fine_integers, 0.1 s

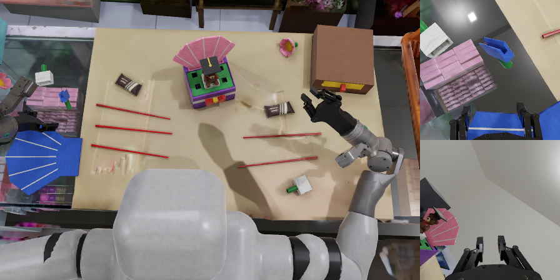R 380 -272 234, 46 78 42, 25 -57 79, 22. L 380 463 33, 45 -21 -87, -43 -90 0, 70. Camera 2 -45 1040, 31 1 -95, 2 -100 -1
38006,-27247,23409,8494,14590,26442,2212,37968,46270,3317,28593,-6485,7579,7002

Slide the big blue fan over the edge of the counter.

37998,-27238,23403,8519,14616,26422,2320,38105,46275,2188,28514,-6473,7719,7048
